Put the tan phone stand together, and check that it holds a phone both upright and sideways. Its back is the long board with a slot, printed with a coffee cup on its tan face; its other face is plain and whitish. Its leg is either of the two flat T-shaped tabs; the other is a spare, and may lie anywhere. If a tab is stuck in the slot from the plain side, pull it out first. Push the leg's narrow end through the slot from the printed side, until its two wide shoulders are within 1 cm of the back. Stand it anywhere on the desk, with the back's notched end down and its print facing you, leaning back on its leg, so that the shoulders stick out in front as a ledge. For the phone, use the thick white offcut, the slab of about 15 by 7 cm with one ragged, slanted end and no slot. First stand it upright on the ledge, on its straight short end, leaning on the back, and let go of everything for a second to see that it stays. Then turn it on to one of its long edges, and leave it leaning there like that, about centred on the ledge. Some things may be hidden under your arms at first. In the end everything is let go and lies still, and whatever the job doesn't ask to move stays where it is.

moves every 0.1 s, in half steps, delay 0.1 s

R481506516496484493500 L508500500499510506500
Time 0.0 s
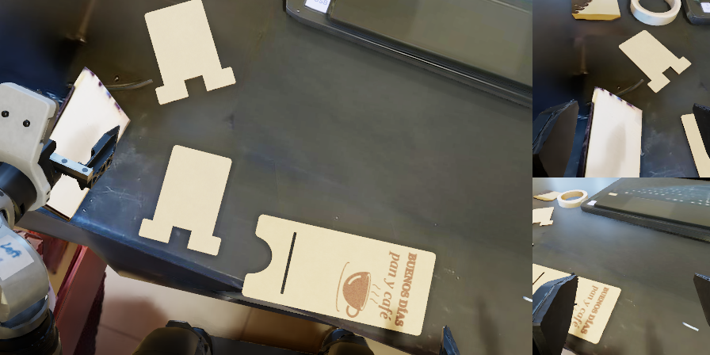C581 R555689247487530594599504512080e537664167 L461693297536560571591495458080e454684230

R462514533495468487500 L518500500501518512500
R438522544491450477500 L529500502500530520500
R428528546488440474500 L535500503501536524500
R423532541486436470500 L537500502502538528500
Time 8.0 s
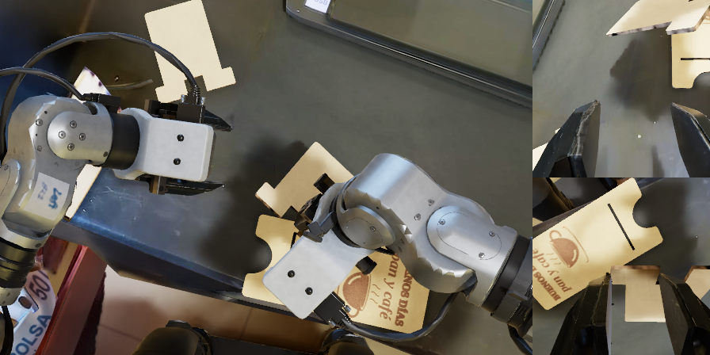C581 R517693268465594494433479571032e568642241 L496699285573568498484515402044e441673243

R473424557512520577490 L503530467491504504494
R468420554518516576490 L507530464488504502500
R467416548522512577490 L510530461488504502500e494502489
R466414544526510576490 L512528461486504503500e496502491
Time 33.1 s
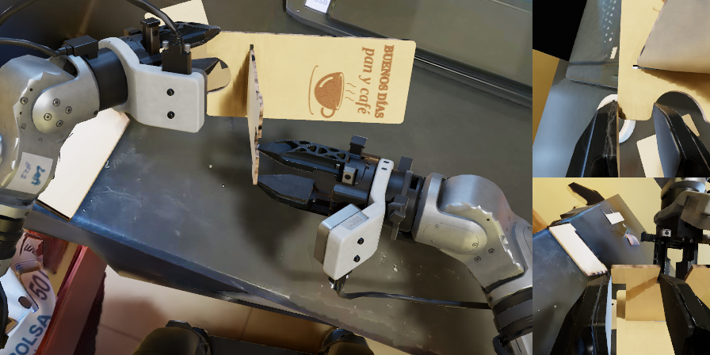C581 R503680281405514528508424564032e564665230 L495682309574554540495564423023e441668249

R501506514489500494490
R501504516487500497490
R501502516487500499490
R502502518485500499490
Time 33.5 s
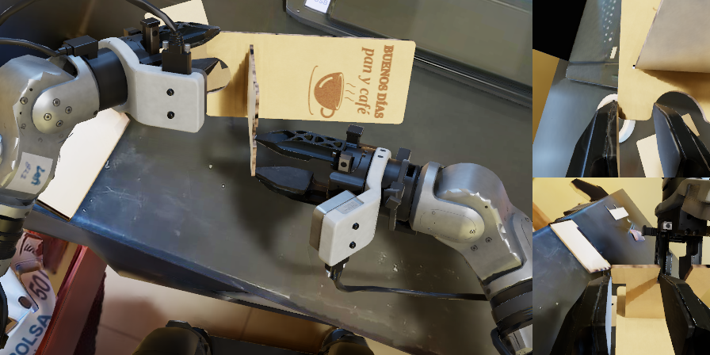C581 R503680283405518527506428569032e563665231 L495682309574554540495564423023e441668249

R503502516489500498490
R502500510494500499490
R503500505
R503500504
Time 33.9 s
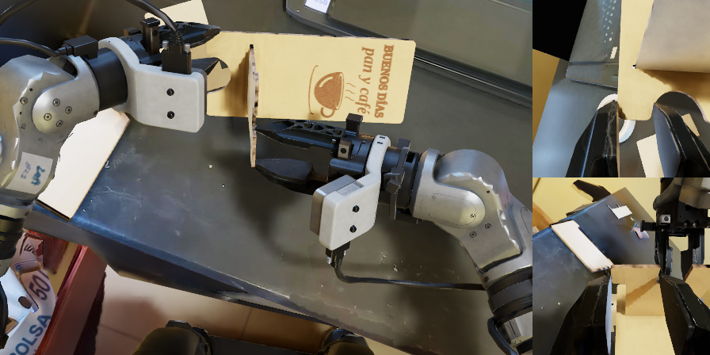C581 R503680285405519526506431573032e563664233 L495682309574554540495564423023e441668249

R503500504
hold
hold
hold
hold
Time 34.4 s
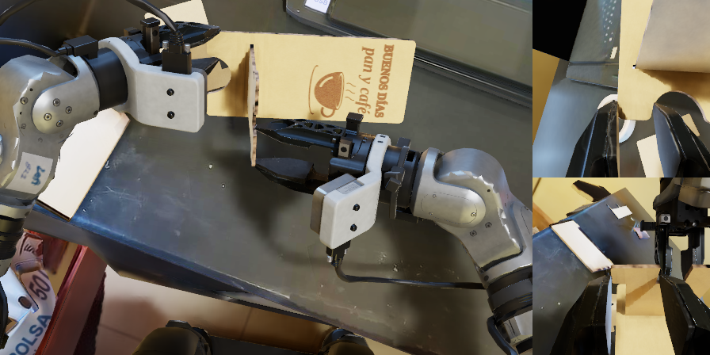C581 R503680285405519525506432573032e562664233 L496682309574554540495564423023e441668249

R498508511499504496490
R496516519497506495490
R493524526496508493490
R494532528496506491490
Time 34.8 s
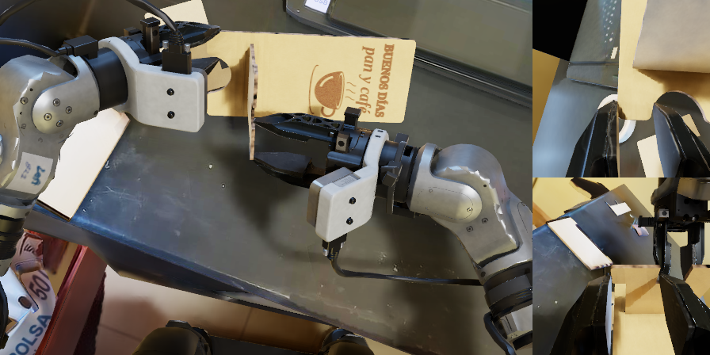C581 R502682288406521528507433574032e561664235 L496682309574554540495564423023e441669249

R494536530498506490490
R496538531500506490490
R500526518502504491490
R501524516501504494490
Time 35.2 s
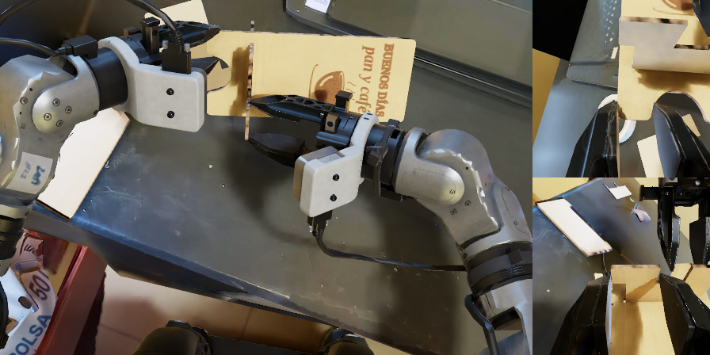C581 R501687293409526531507433574032e557664238 L496682309574554540495564423023e441669249

R499522516501502494490
R500524518501502494490
R501518512
R500516508501502496490
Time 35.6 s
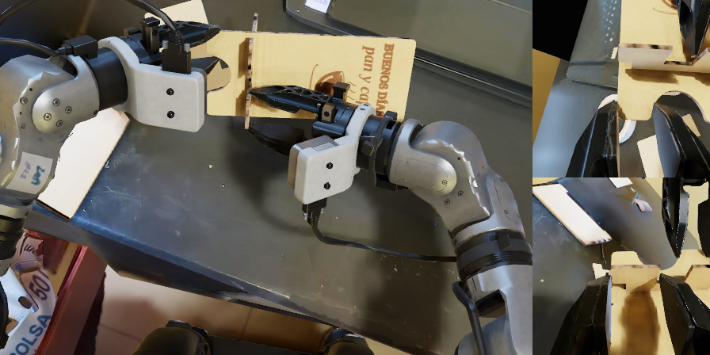C581 R501690296410528533506433574032e553664241 L496681309574554540495564423023e441668249

R500514508
R500514508
R501514506501502494490
R501514506500506490490
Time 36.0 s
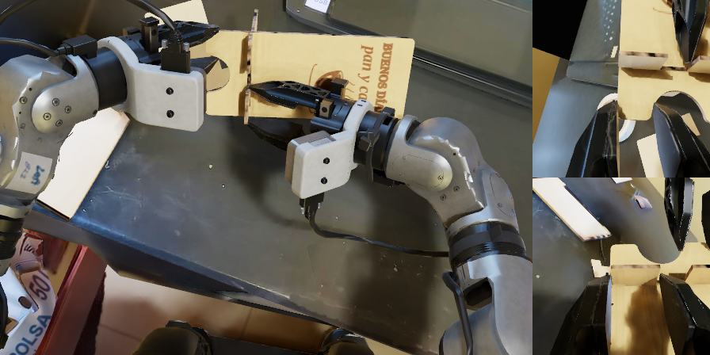C581 R501692297410528533506433574032e552664242 L495682310574554541496563423023e441668249

R501510504498516480490
R498510502497522474490
R496508503496526470490
R498508502498526472490
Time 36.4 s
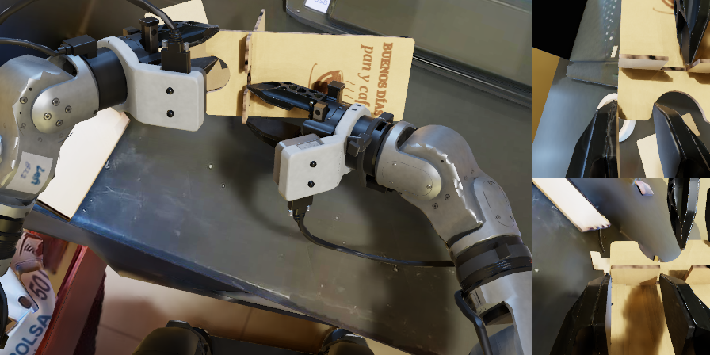C581 R501692297416536540506432573032e557664239 L495682310574554541496563423023e441668249

R500506502498518480490 L502498498
R503506504500510490490 L504498497
R505508503501504494490 L504498497
R505508503 L504498497
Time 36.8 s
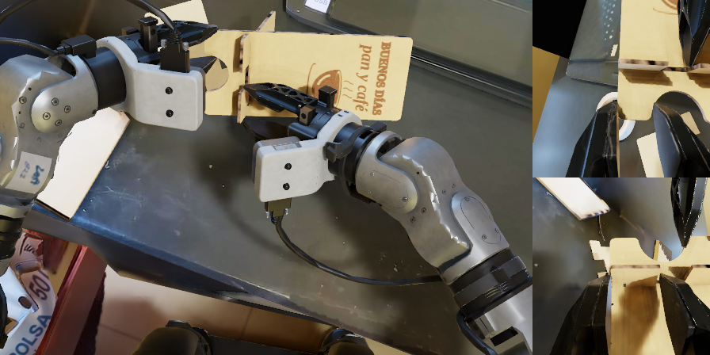C581 R500692297423544546506433574032e559664236 L495682310573555541496563423023e441668249

R505508503 L504498497
R505506503 L504498499
R505506503 L504498499
R505506503 L504498499
R505506503 L504498499502500500518
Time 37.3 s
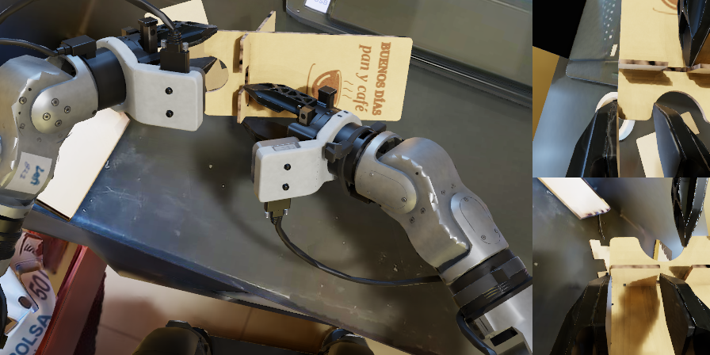C581 R500692297423544546506433574032e559664236 L495682310573555541496563423023e441669249

R505506503 L504498499502500500518
R505504503 L500500500500500500514
L487508507496494503500
L489508506496494503500
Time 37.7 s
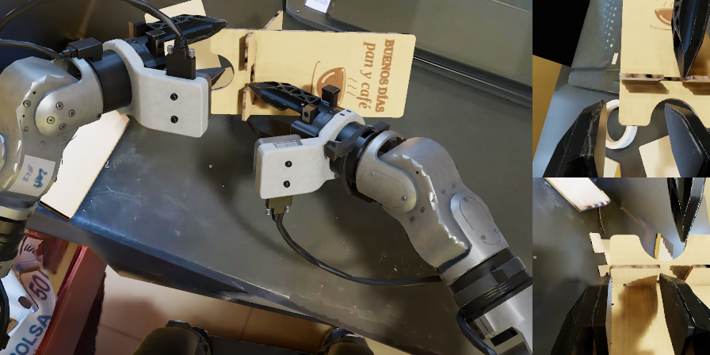C581 R501693298425546548506433574032e559664236 L496681309575553540494565424040e442669249

L493504506
L495502503
hold
hold
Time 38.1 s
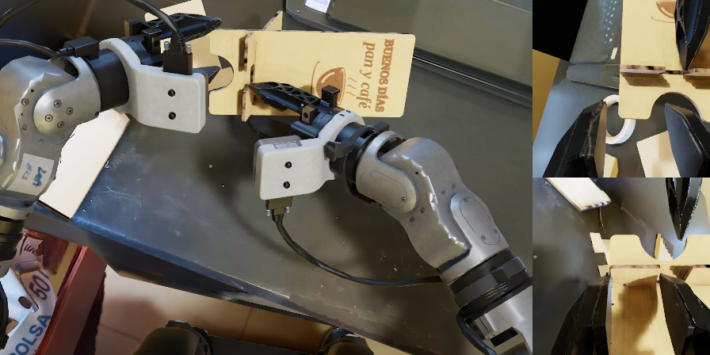C581 R501693298425546548506433574032e559664236 L496681309574554540495564423040e441668249

L491494496
L484488491
R500498498501496496490 L470484486498498490500
R501498496500492492490 L463482481492494483500
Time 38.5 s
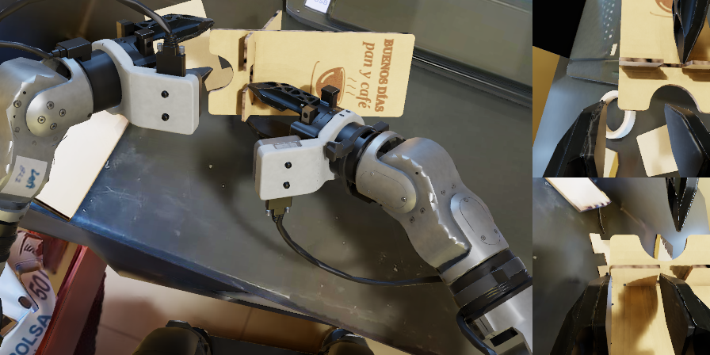C581 R501693298425546547505432574032e560663237 L493681308573555541496563423040e439669247

R504498491501480477490 L453490481481484467500
R506500489503472467490 L451496482473476457500
R509508486501468457490 L448508484463468451509
R515516485501468455490 L452512486461466449509
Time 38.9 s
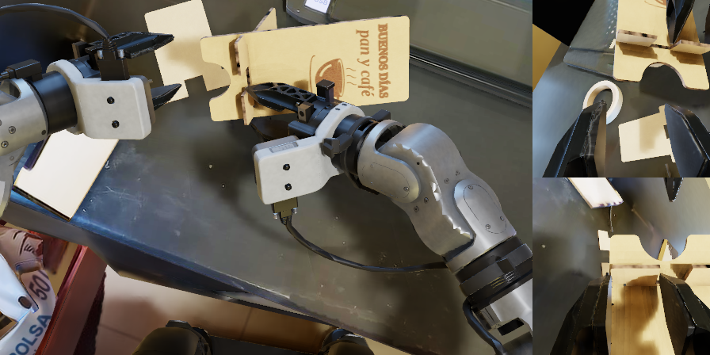C581 R502692296427557537483432571032e560660240 L484682305578546543519548414044e436671240

R519518486500468453490 L452520486456462454515
R523522485498468451490 L452526484453458461510
R525522484498470449490 L454532483451456471515
R527522484498470449490 L455538481450456478511
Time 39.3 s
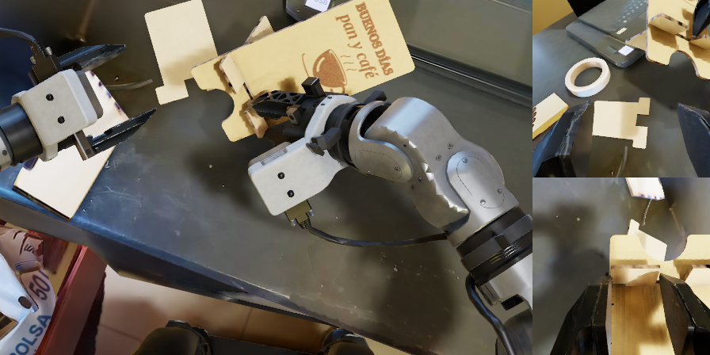C581 R505694293439576524451441564032e559654245 L475687302576540550549515414062e435674232

R527522484498470449490 L455544481451456490516
R527522484495470448490 L452550477449456499511
R529524484495472448490 L452554473451458512508
R531526483495474446490 L451558469452462522500
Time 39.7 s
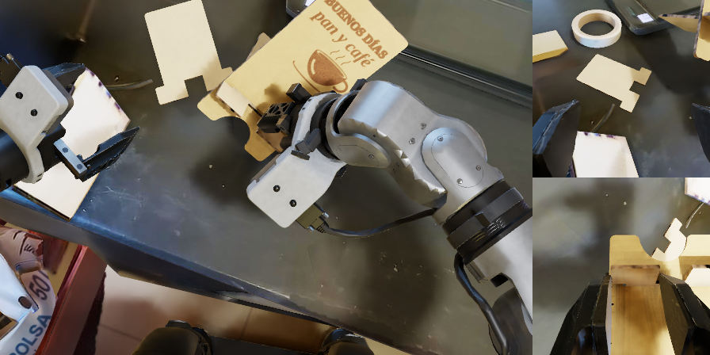C581 R509697290461591512424460552032e555649249 L467695299563555556570491430078e435675230

R535530482493474446490 L445562462454464534500
R537532480493474446490 L444564457454466542500
R535528482492478451490 L448556458460474543500
R534526485493482457490 L449550460464478544500
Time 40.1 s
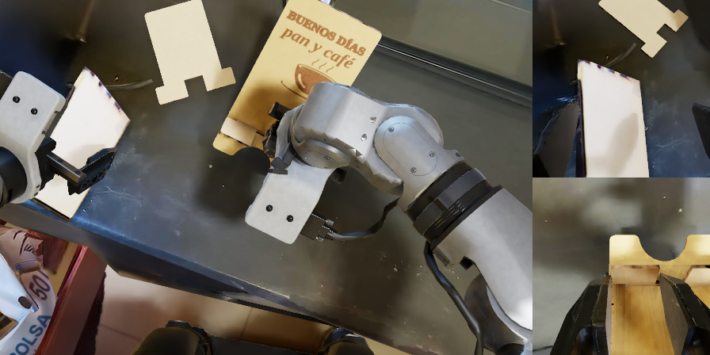C581 R513702286488599504408487537032e550647252 L459704294538579548585492447079e434674232

R525514495496492472490 L466534472478488529500
R521506502499498486490 L482518483489494515500
R513500505501502494490 L490508492497498507500
R510498508503502495490 L493504497
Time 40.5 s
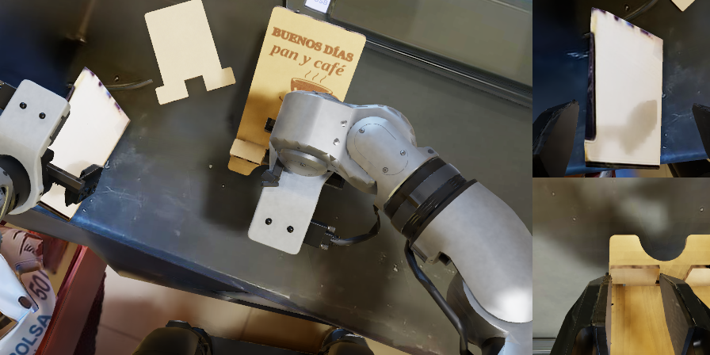C581 R515704284497600501406497533032e547647253 L455708291526587542588497452079e435673234

R510498508503504495490 L495504497
R508496507 L495504497
R505496505 L495504497
R505498503 L497504496
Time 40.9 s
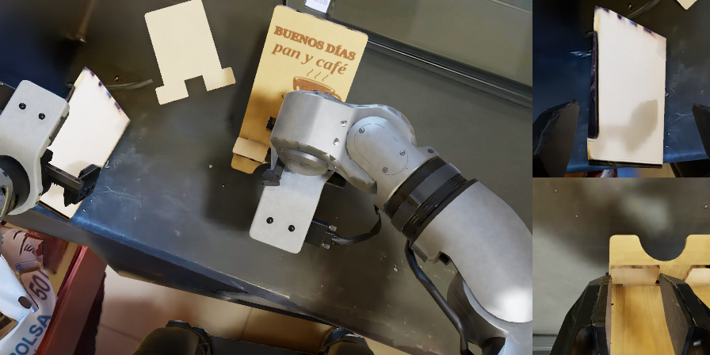C581 R516704285499600502406498533032e547647253 L454708291525587542588498453079e434673234

hold
hold
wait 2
R498510502
R498518502502500498490
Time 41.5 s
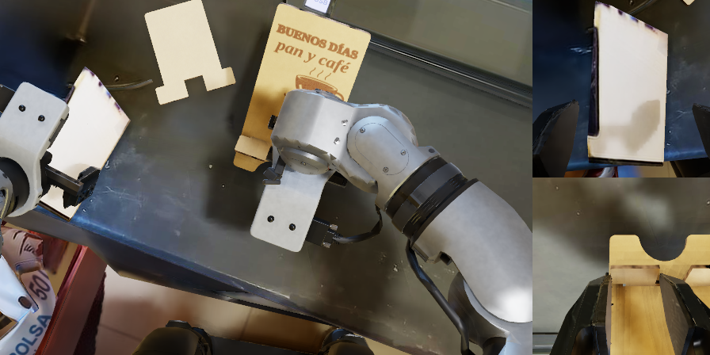C581 R516704285500600502406499534032e547647253 L454708290524587542588498453079e434673233

R500520502
R500520498
R500520498
R500522498500500498490
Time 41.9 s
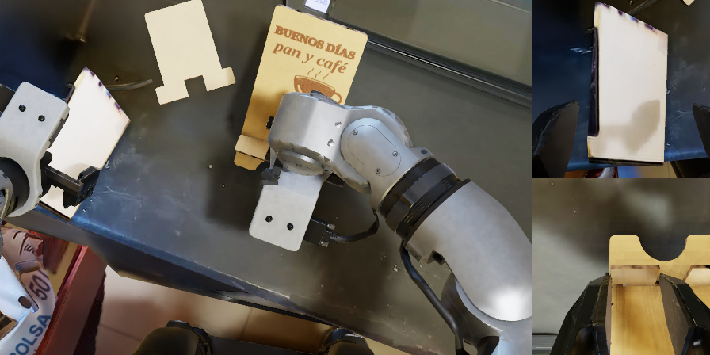C581 R516706286501600503406500534032e546647253 L454708290524587542588498453079e434673233

R502516498
R501516496
R501516496
R501514496
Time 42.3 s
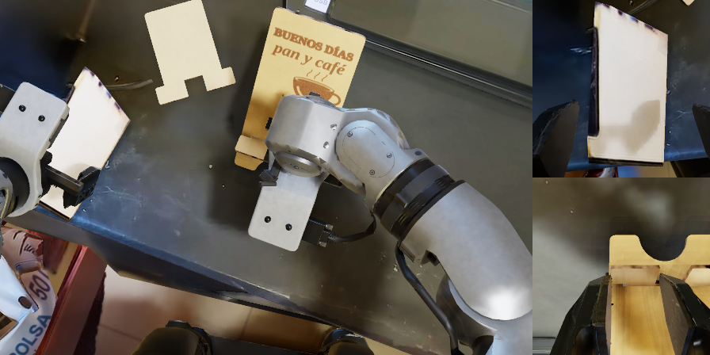C581 R516708286502600504406500534032e545648253 L454708290524587542588498453079e434673233

R499508496
R499506496498500500514
R499506494498500500511
R499506496500500500509
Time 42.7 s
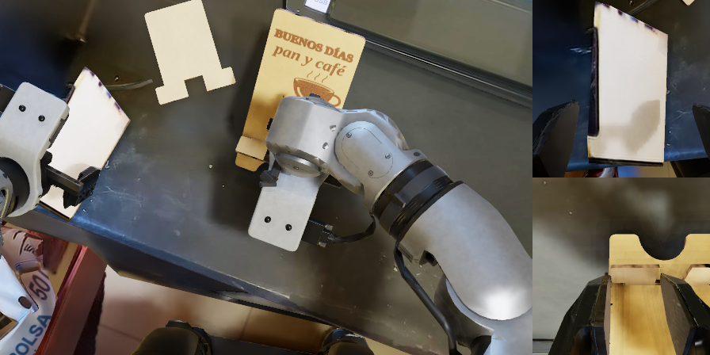C581 R516709286502600504406500534042e545649253 L454708290524587542588498453079e434673233

R500504498
hold
hold
hold
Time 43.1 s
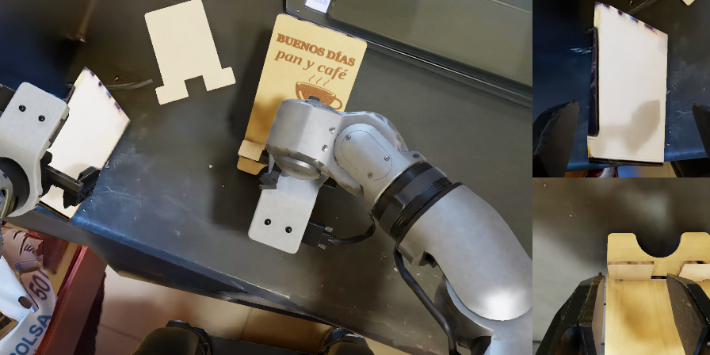C581 R516709285502600504406500534042e546649253 L454708290524587542588498453079e434673234

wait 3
R500484498 L500512510496500493500
R500470498 L499526523494500483500
R514448497497504505500 L497536523492500481500
R524432497494508511500 L498536521495502485500
R555426490492518518500 L504528511498502490500
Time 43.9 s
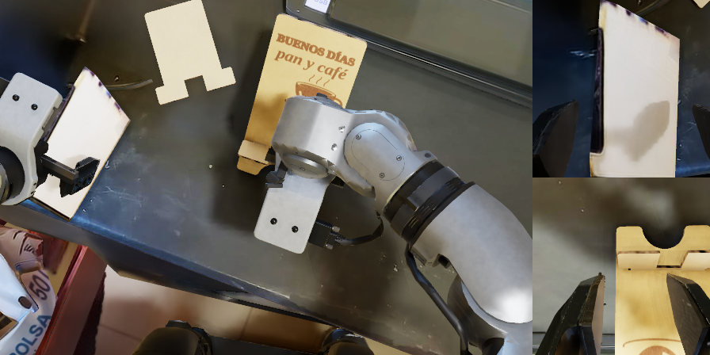C581 R520703285502600503407500537042e551646252 L453714294531587539588490453079e435673234

R577424486488524523500 L507522505
R593446497494538522500 L510512500502502502500
R595468507498546519500e556470464 L507508496504500509500
R592504530504560509500e532486477 L504506497507500515500
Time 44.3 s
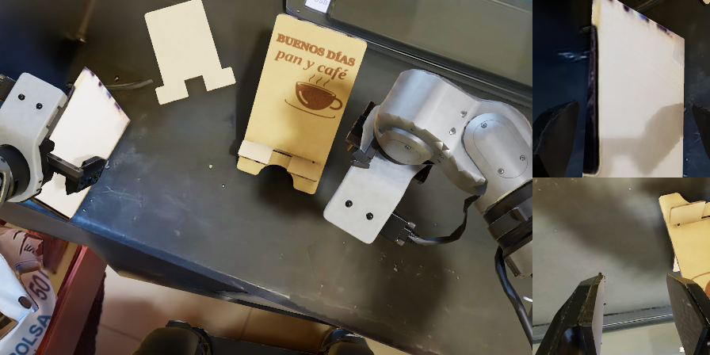C581 R538694285493600500418494557042e561642247 L455717294532586540587490453079e436674234

R588530547509568504500 L502504498508500517500
R573542554512566499500 L500504500506500511500
R570542551513562495500 L500500500503500505500
R546524533509538496500 L500500500500500502460
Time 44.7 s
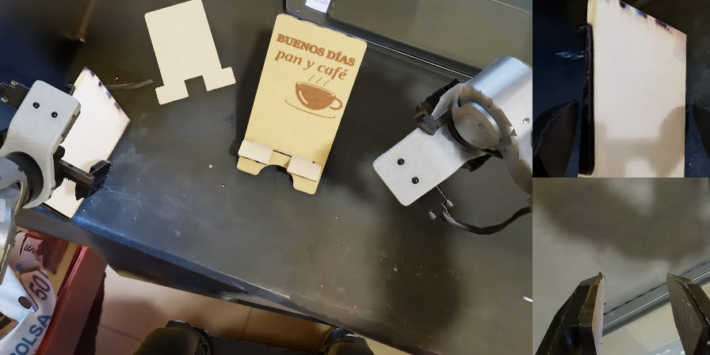C581 R550700292493599508445489582042e564642245 L455718293526587543588497453079e437676233

R526508517504520497500 L500498502500500500460
R509498506 L500500500500500500460
R505498503 L500500500500500500460
R505496503 L500500500500500500460
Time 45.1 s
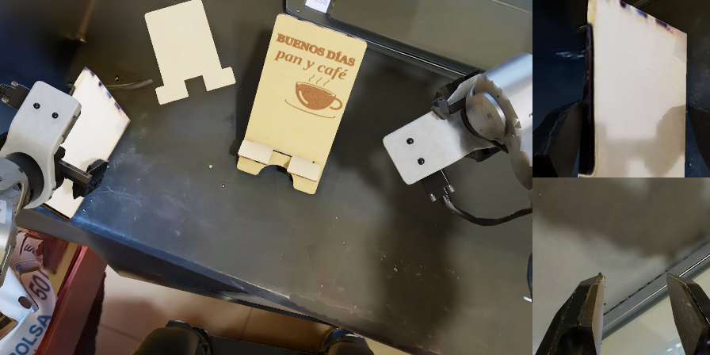C581 R553702294495599510451489587042e563643246 L455718294526586543588498452072e437676233

R503496504
R502496502
R500496502
hold
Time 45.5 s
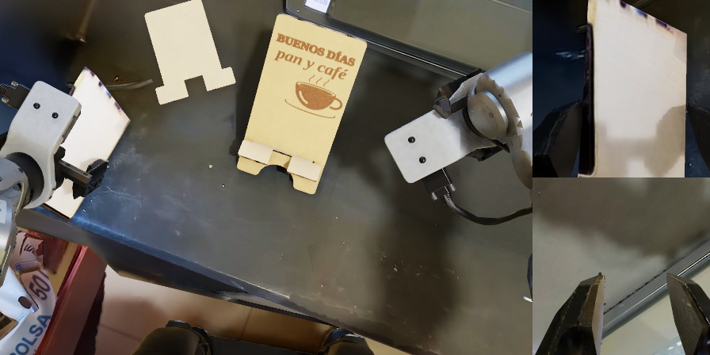C581 R553702294495599511452488587042e563643246 L455718294526586543588498452072e437675233

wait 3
L500486498
L497474495
L493456495504506509490
L492446500508512517490
L491442506515524534490
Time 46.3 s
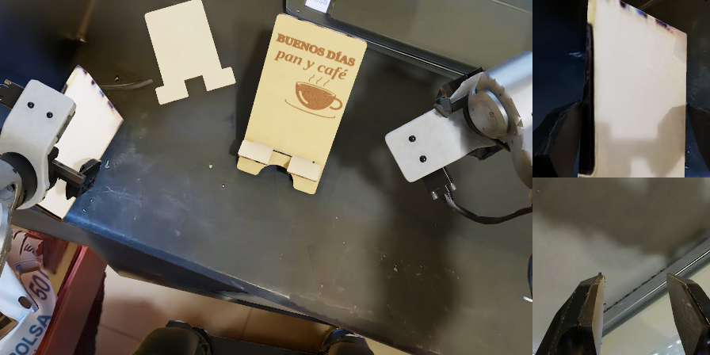C581 R553702294495599511452488587042e563643246 L453712293521587544587504450072e435673234

L493440514522534545490
L498442519525540552490
L505446522528542555490
L519452521528544553490
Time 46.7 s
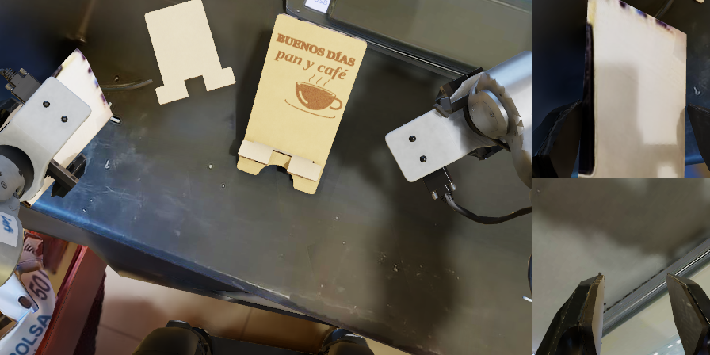C581 R553701294495599511452488587042e563643246 L453701296508584553567535435072e430666237

L526456517529546551490
L533460513529550549490
L537464513530552547490
L545468511531556541490
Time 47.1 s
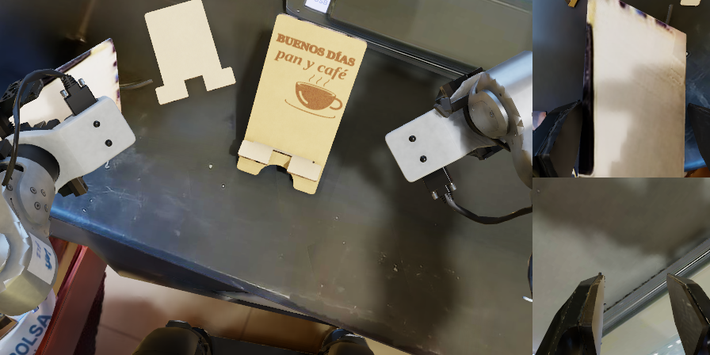C581 R553701294495599511452488587042e563643246 L458694298501575566531562428072e427659241

L551474510532558536490
L556478505532562528490
L560478504531564522490
L561480499528560506490
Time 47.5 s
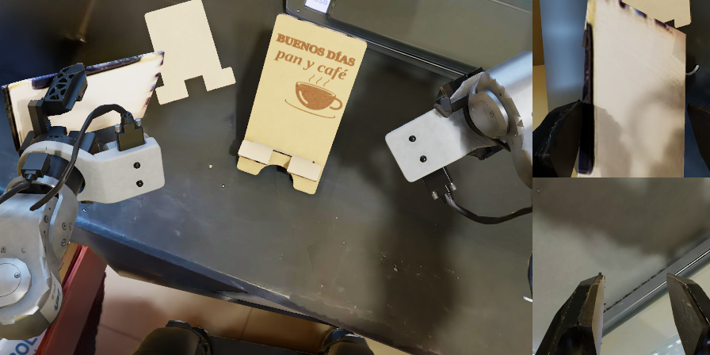C581 R553701294495599511452488587042e563643246 L466691299514564575493577436072e425653241

L567482496523558493490
L564480495516544470490
L567472496511534453490
L561476497501516436490
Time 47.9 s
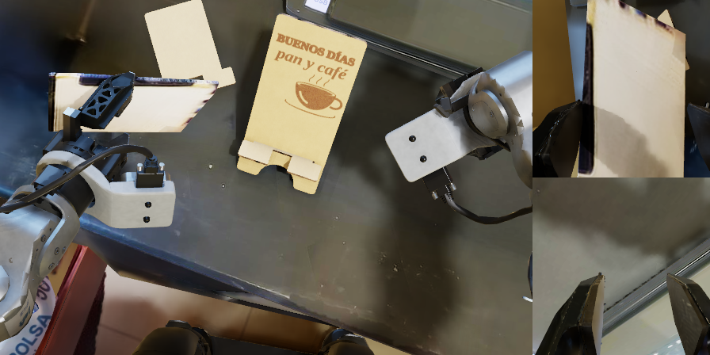C581 R553701294495599511452488587042e563643246 L477690296543554572486583447072e423651238

L555474501495504429490
L548478506489490427490
L541480510485484428490
L537484513481478430490
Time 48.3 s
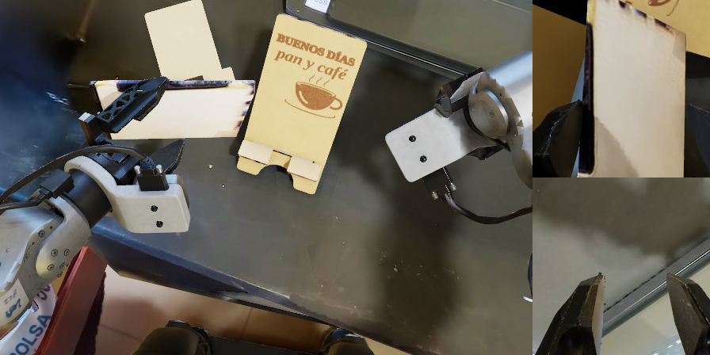C581 R553701294495599511452488587042e563643246 L488687295561536570522578441072e424657235

L536488515479474431490
L539490518478470433490e546576486
L539494518474466436490
L541498520471462441490
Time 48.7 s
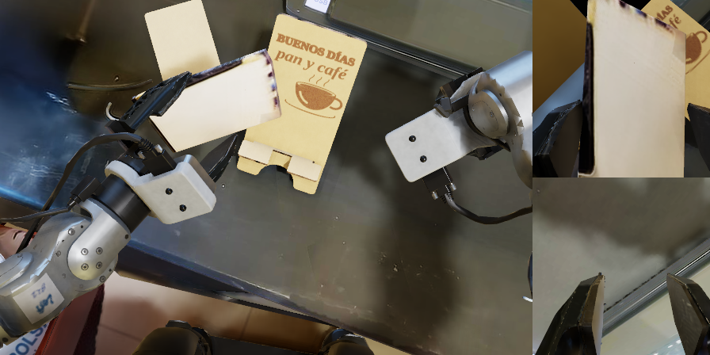C581 R553701294495599511452488587042e563643246 L497686297561520577560551439072e432670234

L543506522470462445490
L554510521467458450490
L557512521465456452490
L556514515466460462490
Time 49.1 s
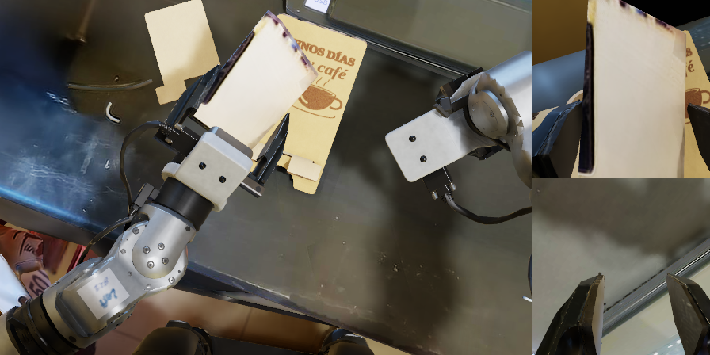C581 R553701294495599511452488587042e563643246 L507686301546517587586515452072e447681233

L551518512467464470490
L530512508481478486490
L515508501491490494490
hold
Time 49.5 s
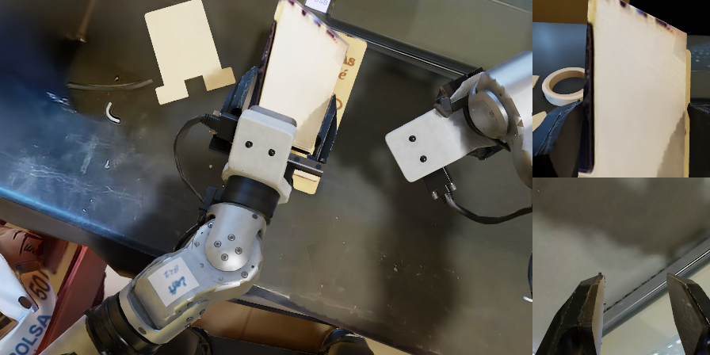C581 R553701294495599511452488587042e563643246 L512689303533524591594499466072e460684233

L507496496
L509496496
L509496496
L507496496
